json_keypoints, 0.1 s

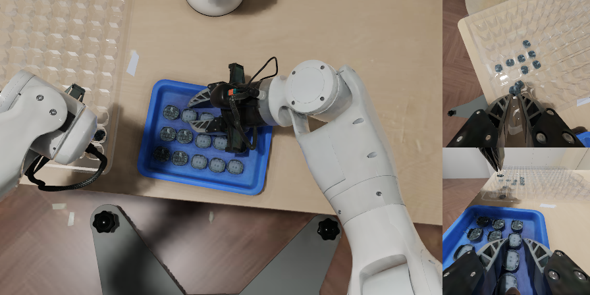R 508 57 18, 0 77 -64, 100 1 0, 32. L 449 273 69, 12 24 -96, 90 -44 0, 8. Camera 296 19 869, 18 -1 -98, 5 -100 2
{"right": {"points": [508.3, -34.7, 94.9, 482.1, 57.1, 17.7, 533.7, 57.5, 18.0]}, "left": {"points": [434.0, 243.9, 184.7, 461.6, 266.7, 69.2, 436.4, 279.1, 69.1]}}

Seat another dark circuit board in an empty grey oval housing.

{"right": {"points": [508.3, -34.6, 95.0, 482.4, 57.1, 17.8, 533.4, 57.5, 18.0]}, "left": {"points": [435.3, 210.6, 185.3, 468.4, 225.7, 70.3, 451.3, 242.6, 70.2]}}
